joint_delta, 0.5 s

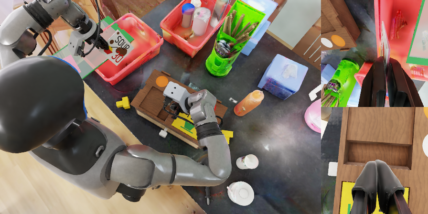R joints -43 -68 36 -13 21 31 69, 238 -127 124, -6 56 -83, 100 -2 -8, 0. L joints -101 70 -74 20 73 -83 2, 307 158 222, 16 -31 -94, 43 88 -21, 3. Camera -4 -202 809, 31 15 -94, 43 -90 -1

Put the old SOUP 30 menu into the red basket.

R487496485500505500499500 L467510444500512527512497
